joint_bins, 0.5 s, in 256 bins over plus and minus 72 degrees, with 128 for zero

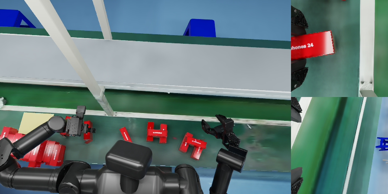R joints 25 -28 -46 -132 -16 54 54, 382 -439 159, 77 31 -56, 37 -93 0, 82. L joints 46 91 27 -126 138 44 57, 268 329 62, 7 -1 -100, 0 -100 1, 43. Camera 71 -46 1277, 35 1 -94, 5 -100 1

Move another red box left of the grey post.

128 128 128 128 128 128 128 255 129 135 129 144 100 145 93 92
